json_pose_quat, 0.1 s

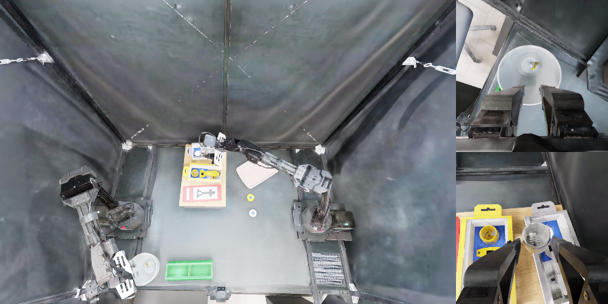R 281 93 232, 18 75 -63, 98 -13 12, 33. L -226 350 173, 2 1 -100, 87 50 2, 19. Camera -164 1 1135, 44 -2 -90, 1 -100 3
{"right": {"position": [0.281, 0.093, 0.232], "rotation": [0.239, -0.662, -0.615, -0.355], "gripper": 0.033}, "left": {"position": [-0.226, 0.350, 0.173], "rotation": [0.008, 0.500, 0.866, 0.007], "gripper": 0.019}}

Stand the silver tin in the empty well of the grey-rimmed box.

{"right": {"position": [0.305, 0.108, 0.234], "rotation": [0.263, -0.656, -0.616, -0.347], "gripper": 0.000}, "left": {"gripper": 0.020}}
